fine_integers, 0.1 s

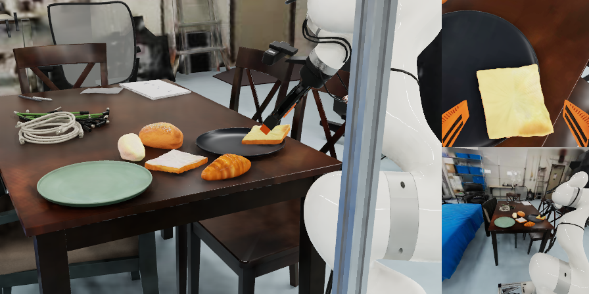R 788 -308 57, 56 27 -78, 57 -82 12, 131. Camera -499 533 508, 84 -44 -32, -46 -89 0
78796,-30821,5671,-27408,-9228,-10003,13063

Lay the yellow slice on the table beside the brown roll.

79498,-30179,4500,-27389,-9252,-9951,13209
